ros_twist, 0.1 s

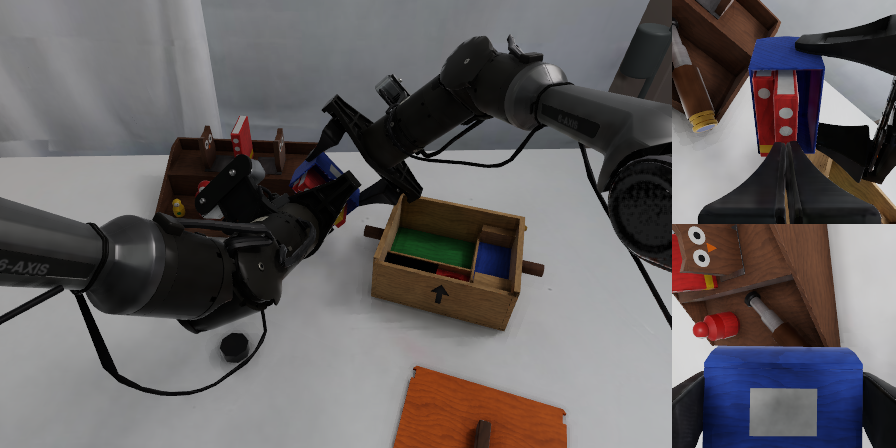R 514 -5 119, 23 66 -71, -22 -68 -70, 81. L 428 21 130, 87 -25 -43, 12 -73 67, 0. Camera 16 -10 485, 74 1 -67, 1 -100 -1

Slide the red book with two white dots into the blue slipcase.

right_twist: {linear: {x: 0.000, y: 0.000, z: 0.000}, angular: {x: 0.00, y: 0.00, z: 0.00}}
right_gripper: {position: 0.040}
left_twist: {linear: {x: 0.045, y: -0.005, z: -0.012}, angular: {x: 0.03, y: 0.00, z: -0.04}}
left_gripper: {position: 0.000}
